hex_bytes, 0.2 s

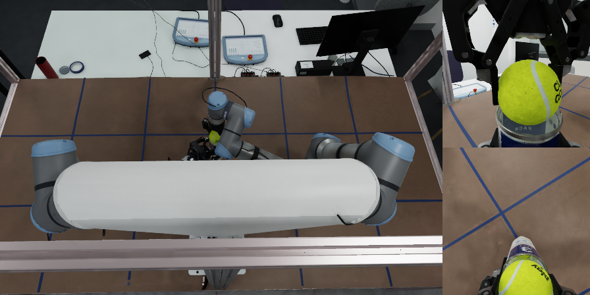R -4 1341 712, 1 100 0, 87 0 -49, 68. L -2 1403 710, 68 23 70, 72 0 -70, 73. Camera 1575, 1 90 44, 100 -1 0

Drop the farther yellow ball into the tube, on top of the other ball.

8007FF7FA8008008009C08008008008008008009E9
